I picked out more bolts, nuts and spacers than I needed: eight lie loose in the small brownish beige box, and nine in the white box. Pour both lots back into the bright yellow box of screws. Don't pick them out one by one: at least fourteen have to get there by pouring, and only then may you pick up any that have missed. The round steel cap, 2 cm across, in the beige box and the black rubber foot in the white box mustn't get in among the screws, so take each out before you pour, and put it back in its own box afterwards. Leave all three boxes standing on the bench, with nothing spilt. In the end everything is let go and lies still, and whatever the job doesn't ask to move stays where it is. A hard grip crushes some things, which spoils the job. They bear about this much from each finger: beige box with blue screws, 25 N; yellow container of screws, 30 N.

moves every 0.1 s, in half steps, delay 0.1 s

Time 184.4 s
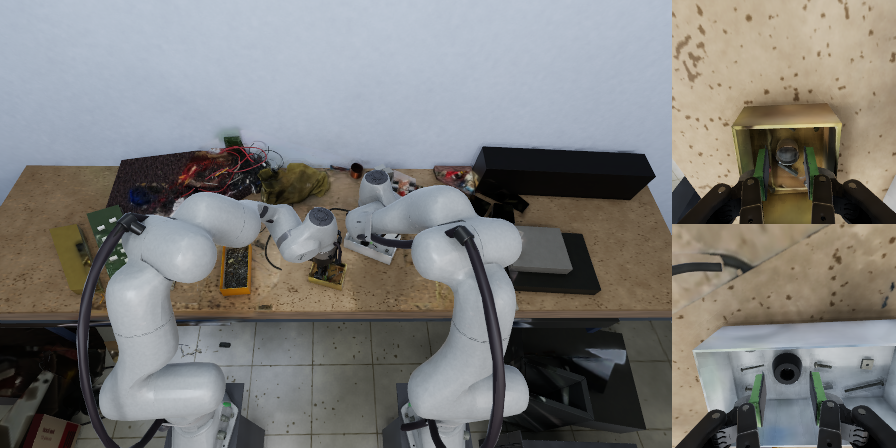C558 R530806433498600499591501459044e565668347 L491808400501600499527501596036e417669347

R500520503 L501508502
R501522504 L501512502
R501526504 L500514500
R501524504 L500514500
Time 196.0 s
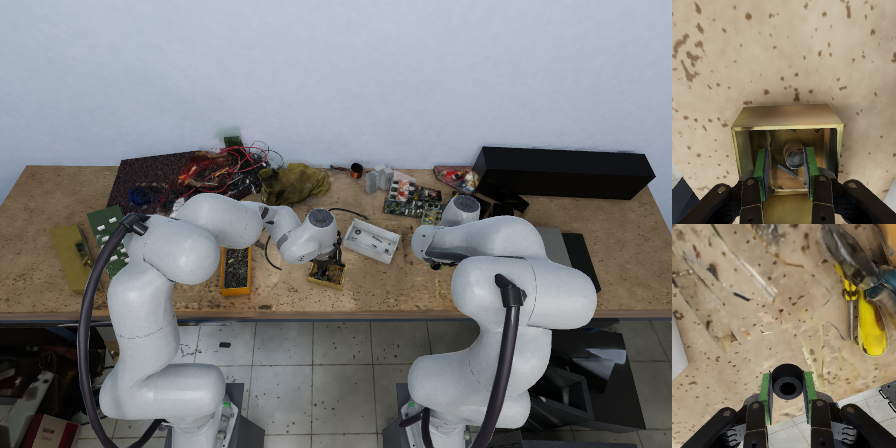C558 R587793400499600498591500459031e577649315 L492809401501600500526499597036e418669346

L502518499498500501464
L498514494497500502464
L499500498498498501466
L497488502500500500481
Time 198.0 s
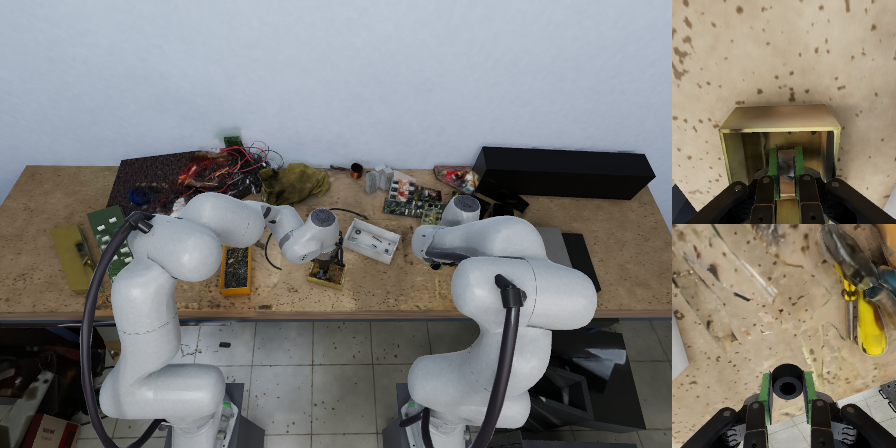C558 R587793400499600499591500459031e577649315 L492811401501600499526501597015e419671348

L498500497
L496502495
L496502495
L498502497
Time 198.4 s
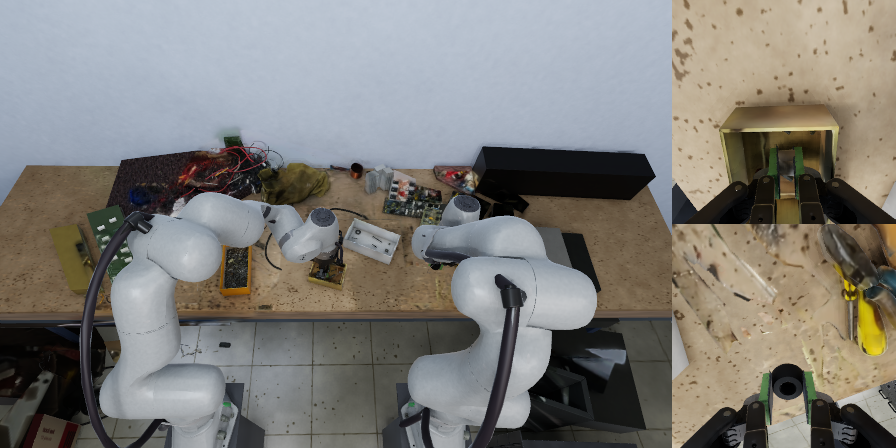C558 R587793400499600499591500459031e577649315 L492810401501600499526501597015e419670348

hold
hold
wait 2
L500478500
L500454500
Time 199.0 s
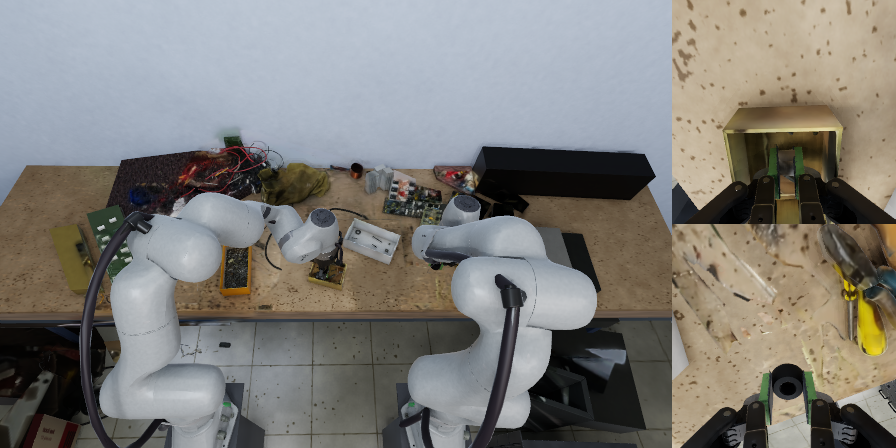C558 R587793400499600499591500459031e577649315 L492810400501600499526501597015e418669347

L493416500
L483384500
L452396502
L424422504
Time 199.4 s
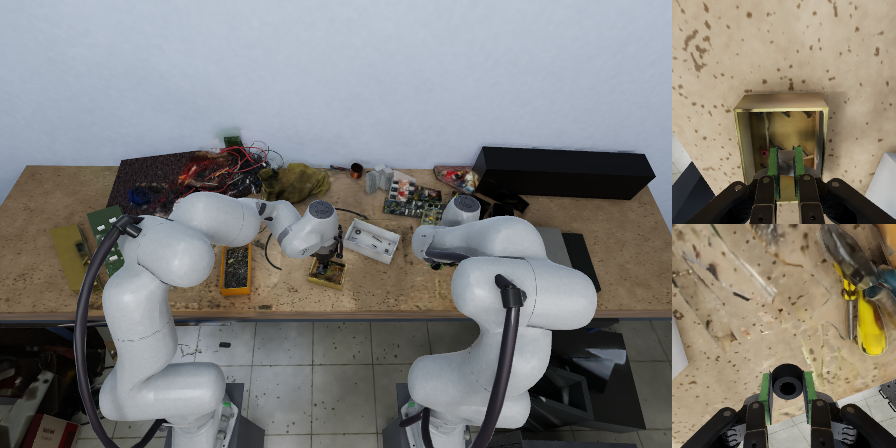C558 R587793400499600498591500459031e577649315 L491797401503600498526501597015e416664341

L409454504e479450434
L405494502e481468457
L412520505
L423536509
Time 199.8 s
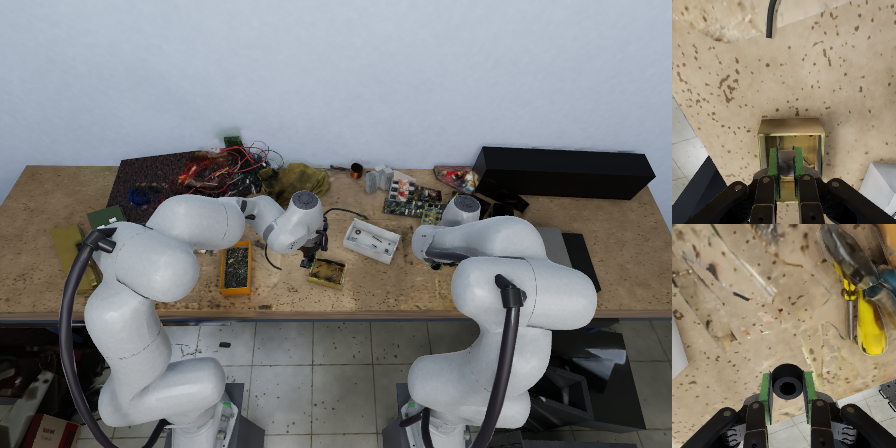C558 R587793400499600498591500459031e577649315 L478793402500600498526502597015e413658334

L440556509
L454570511
L477572512
L498574511503504498490
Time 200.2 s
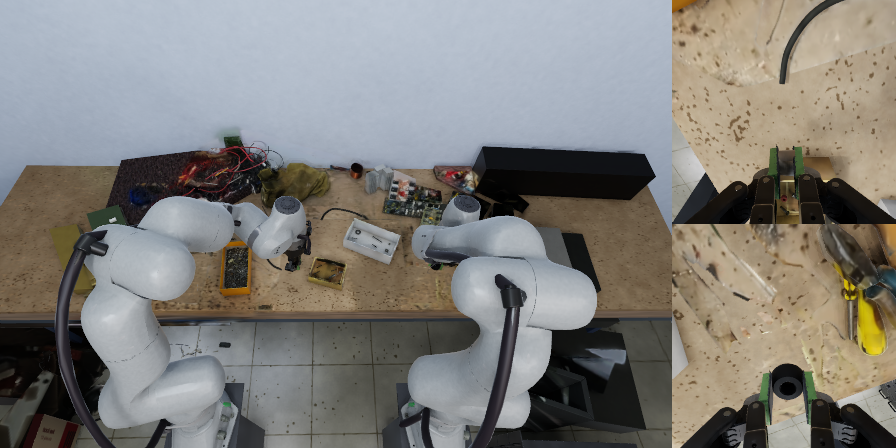C558 R587793400499600498591500459031e577649315 L465800402500600499525502597015e410658334

L515566511
L523560511
L524548512
L522540516
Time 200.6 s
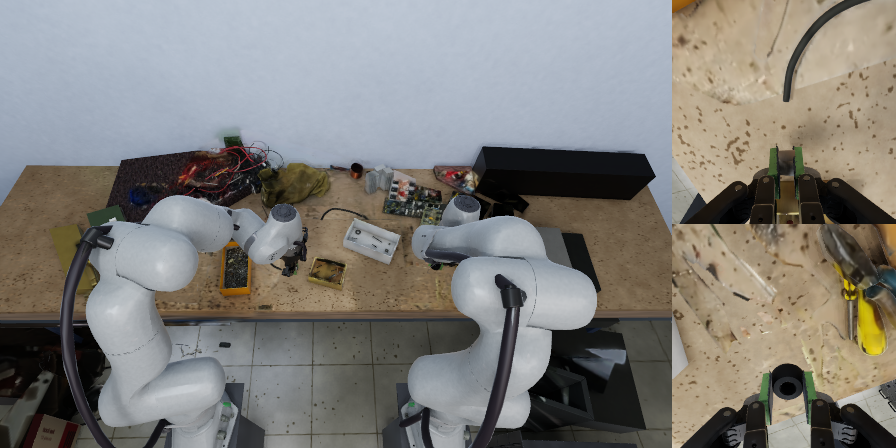C558 R587793400499600498591500459031e577649315 L465807400500600498527502596015e410661338

L520528520
L521522522
L521518522
L521516522
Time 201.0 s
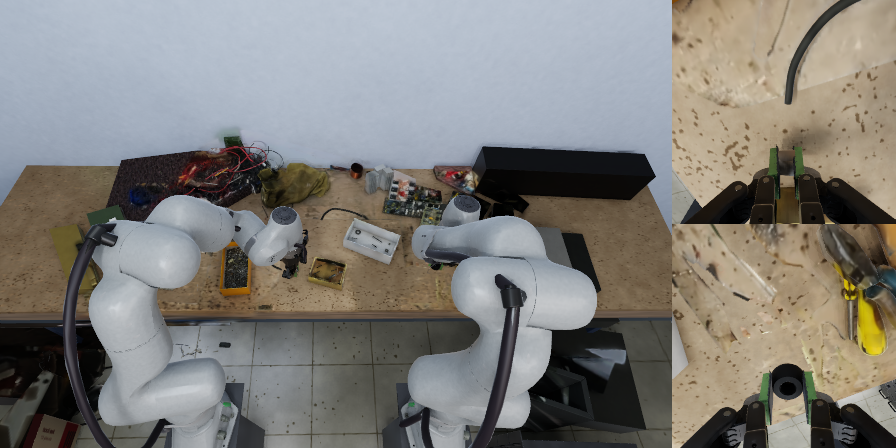C558 R587793400499600498591500459031e577649315 L465809400500600498527502596015e410662339

L520516520503500498526
L520518520503500498526
L517498517502500499526
L513478511499498498515
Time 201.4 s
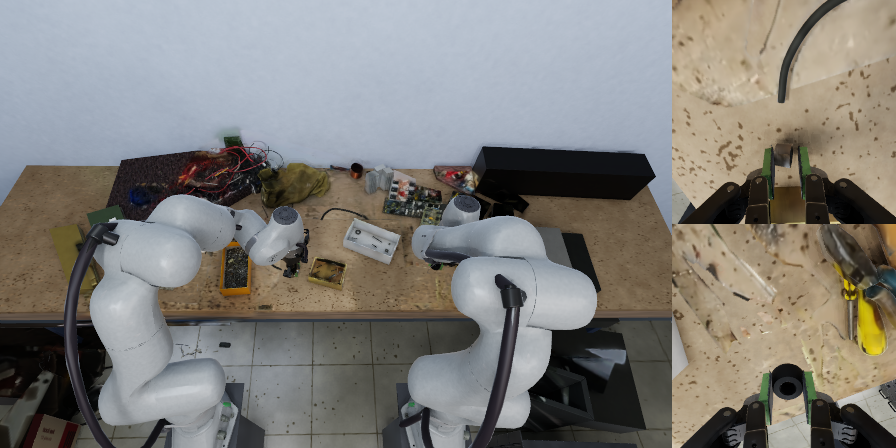C558 R587793400499600498591500459031e577649315 L466809402500600500527500596031e410663340

L521448505497500490500
L531424495493500480500
L545422487488502467500
L547430483487504462500
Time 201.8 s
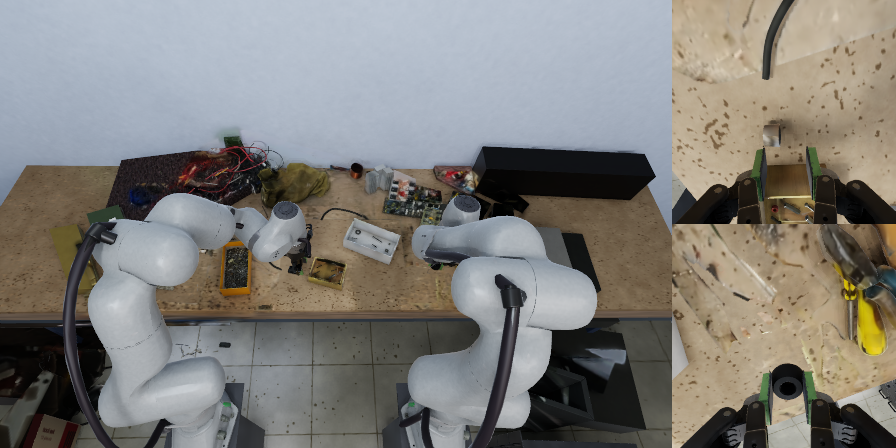C558 R587793400499600498591500459031e577649315 L472805404509600498525499597040e408663341

L527454483492504471500e469484478
L531474478492504471500e470498492
L541488475492504471500
L548490475490504470500
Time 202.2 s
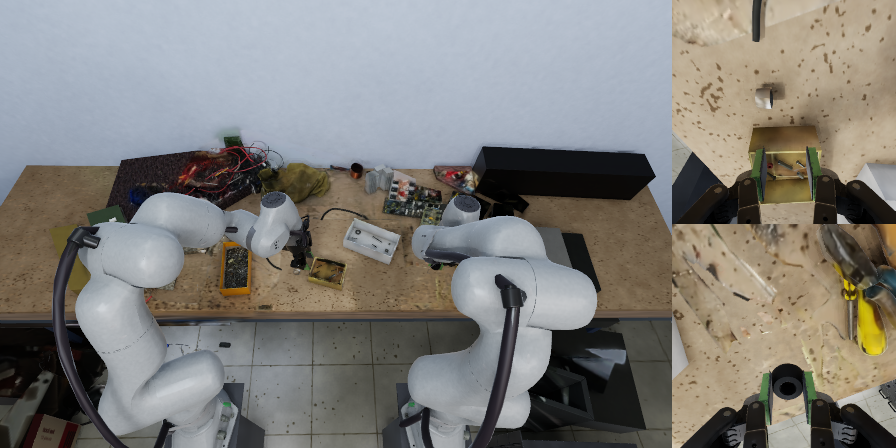C558 R587793400499600498591500459031e577649315 L479798404525597494526500597040e402662339

L539492479491504474500
L535496484493502473500
L531496488494502475500
L529494489494502475500
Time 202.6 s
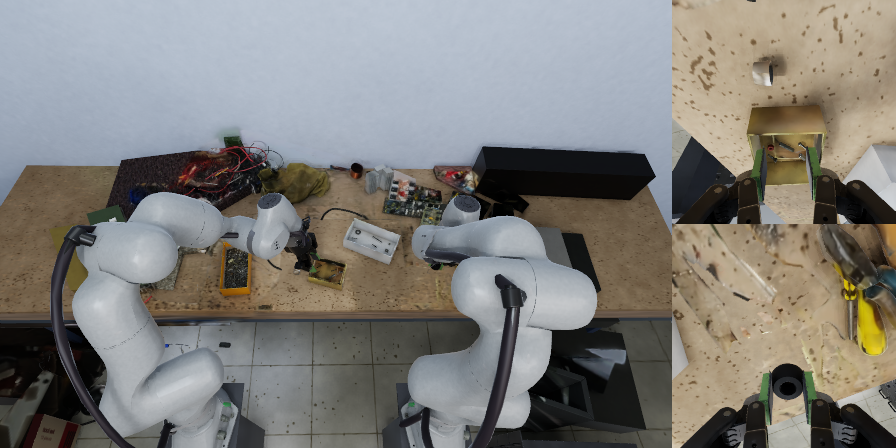C558 R587793400499600498591500459031e577649315 L484798402534594491526500597040e399665342

L529494489494504477500
L525492490495504479500
L524492492495502479500
L525492494495502479500
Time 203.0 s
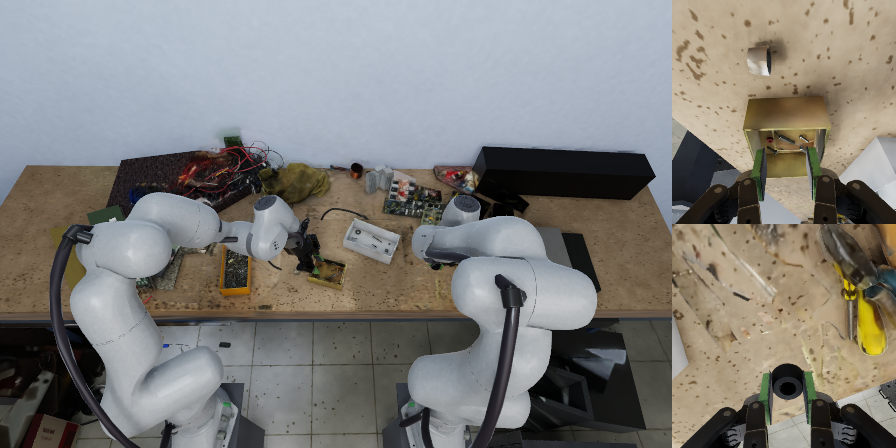C558 R587793400499600498591500459031e577649315 L487799401542590488527501596040e394669345

L522492496496502481500
L518490497498502484500
L513488498499502488500
L510484497500502490500
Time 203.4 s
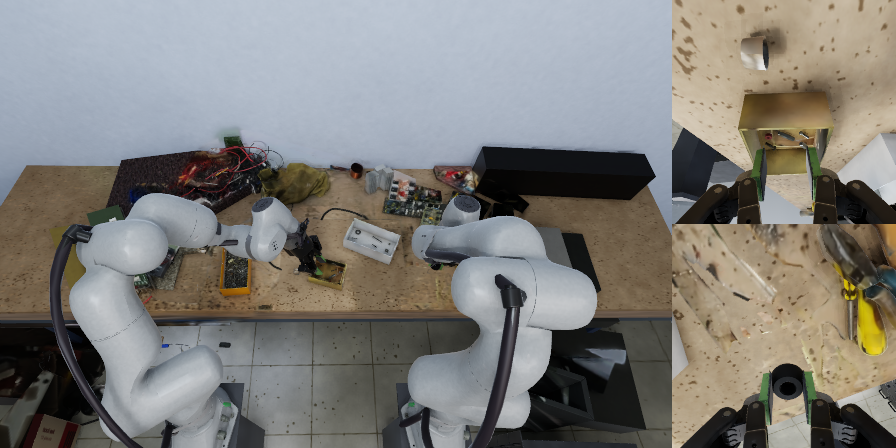C558 R587793400499600498591500459031e577649315 L489801401546588487526501596040e392672347

L508482497500502493500
L506482498501502494500
L505482496501502494500
L500486497
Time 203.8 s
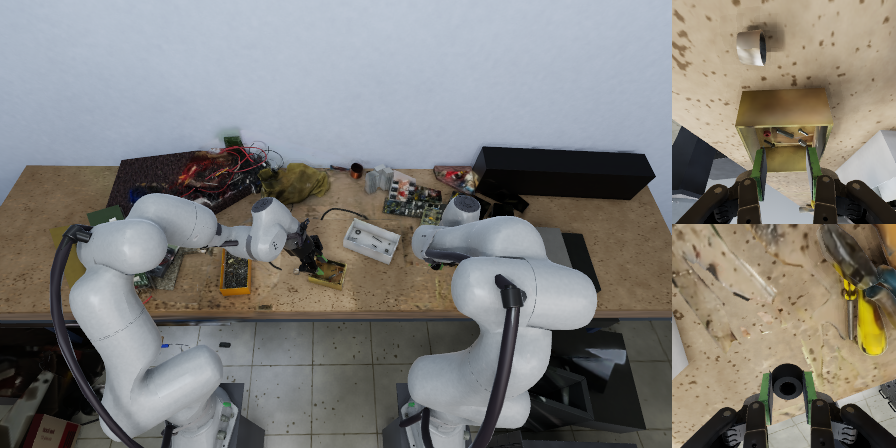C558 R587793400499600498591500459031e577649315 L490800401548587486527500596040e391672348

L498492497
L495498494
L496502491
L497502490
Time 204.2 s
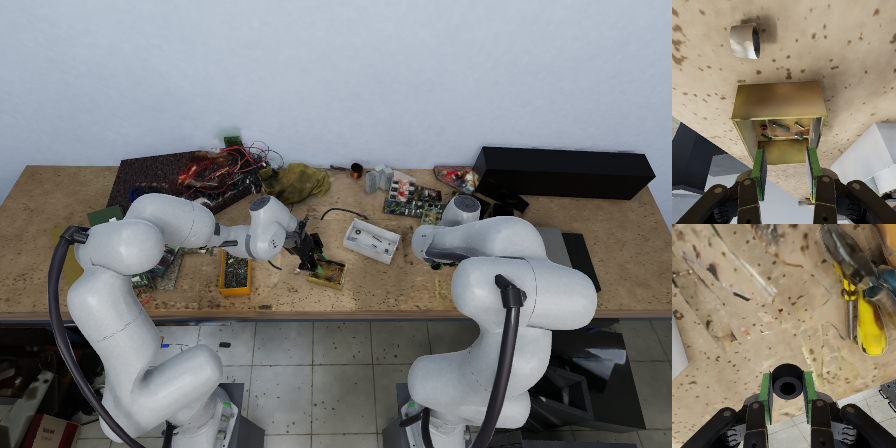C558 R587793400499600499591500459031e577649315 L490798401549586487527499596040e390672347

L498500494
hold
hold
hold
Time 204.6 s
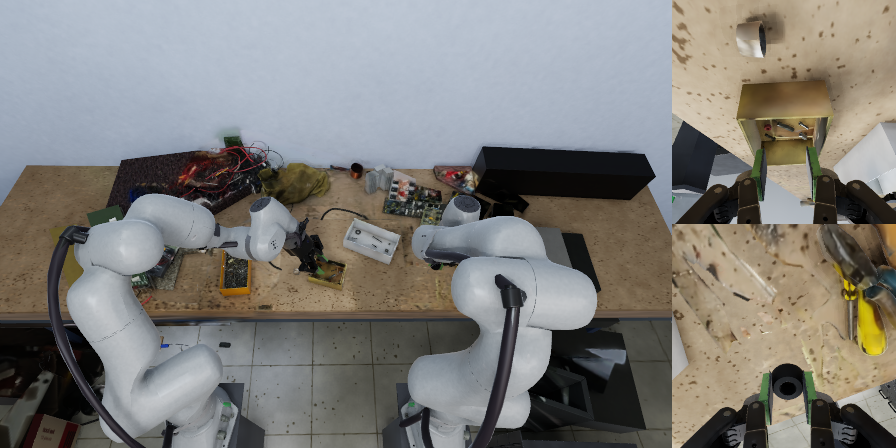C558 R587793400499600499591500459031e577649315 L490799400549586486527500596040e390672347

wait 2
L497514500
L497526500
L497534500
L500538503
L505538504
L511536505
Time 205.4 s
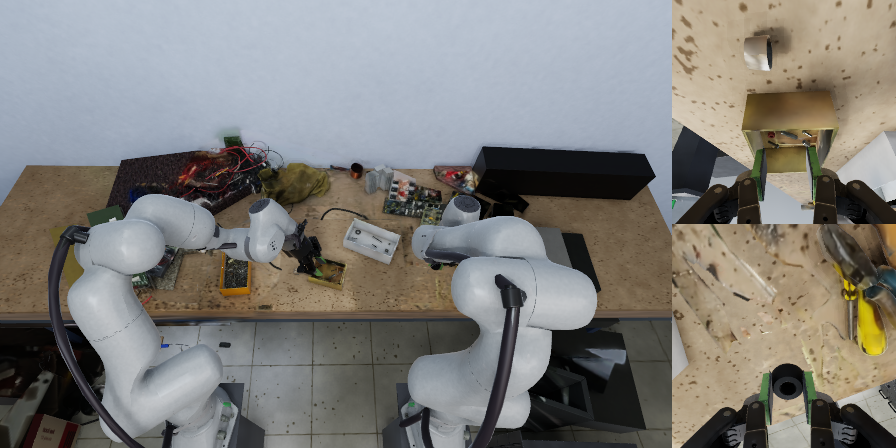C558 R587793400499600499591500459031e577649315 L489801400548586486527501596040e390673348

L512536506
L512536506
L512536506
L511532509
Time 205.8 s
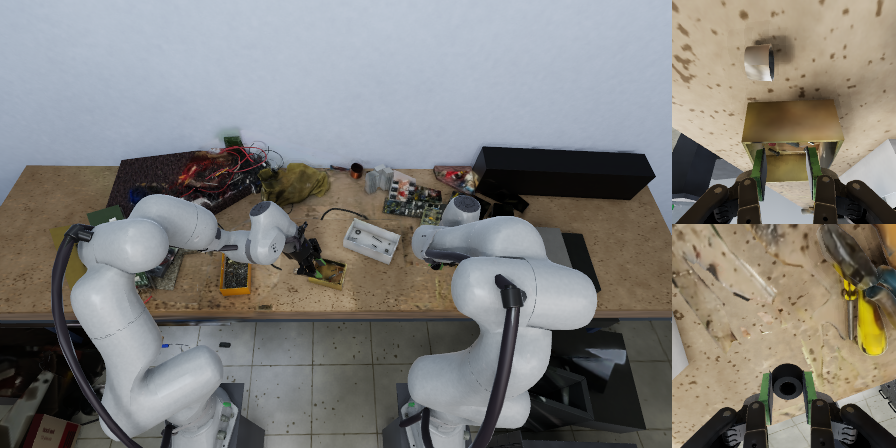C558 R587793400499600499591500459031e577649315 L489804399548587486527501596040e391673349

L511526509
L511522509
L511518509
L511518509
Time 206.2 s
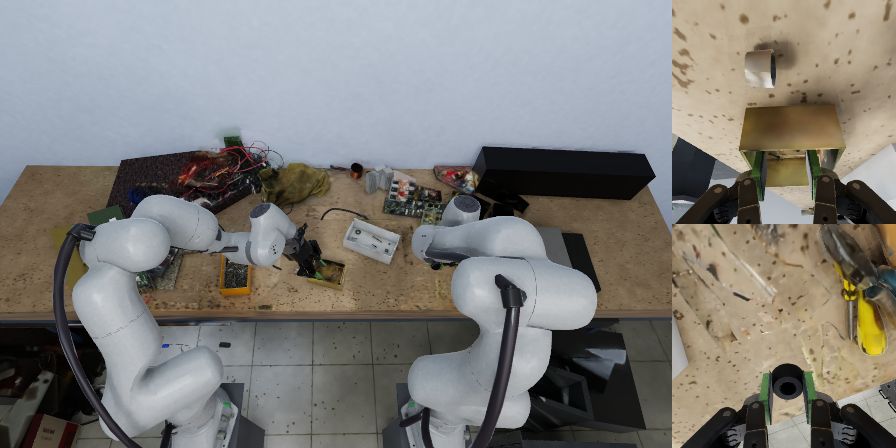C558 R587793400499600499591500459031e577649315 L489805399548586486527501596040e391674350

L511518509
L511516509
L509512509499502498511
L506506508499500498511
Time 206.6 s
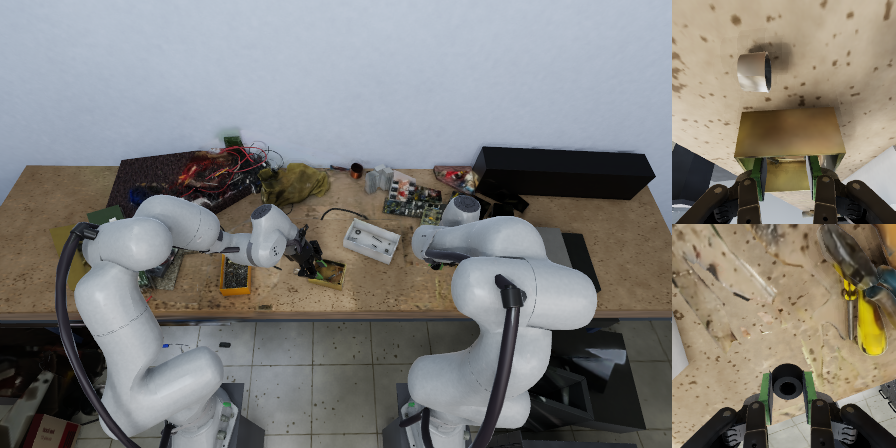C558 R587793400499600499591500459031e577649315 L490807400549586486528500596041e392676351

L502502506500500500511
hold
L496498498
L496498498
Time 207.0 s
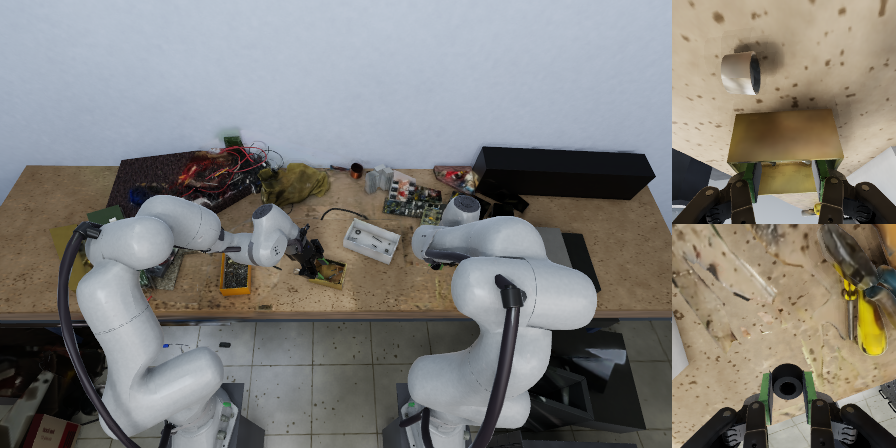C558 R587793400499600499591500459031e577649315 L491808400549586486528500596051e392677352

L496498498
L496498498
L496498498
L496498498
L496498498
L496498498
L496498498
L496498498
L496498498
L496498498
L496498498
L496498498
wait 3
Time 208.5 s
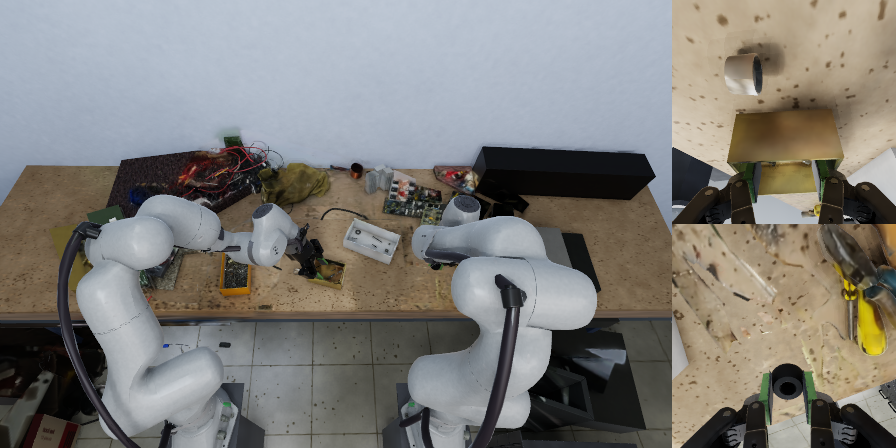C558 R587793400499600499591500459031e577649315 L490807400549586486528500596051e392677352

hold
hold
hold
hold
hold
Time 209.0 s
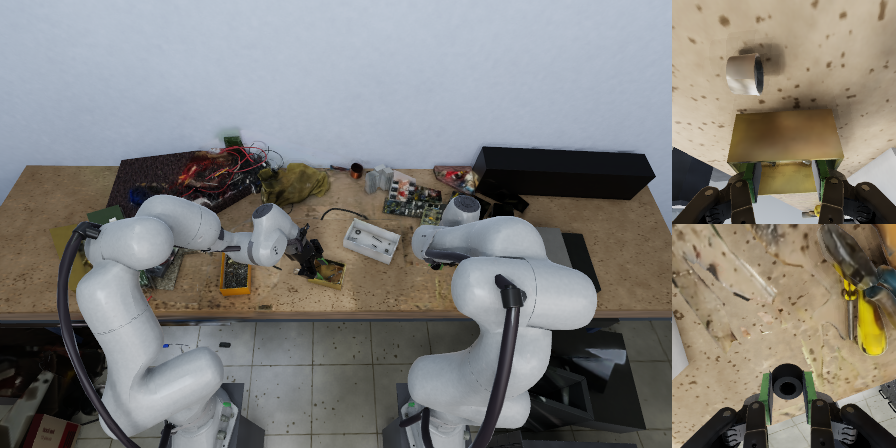C558 R587793400499600499591500459031e577649315 L490807400548586486528500596051e392676352

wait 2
L501478502
L501456502
L501412502496500505500
L498374497491500509500
L490368497485498523500
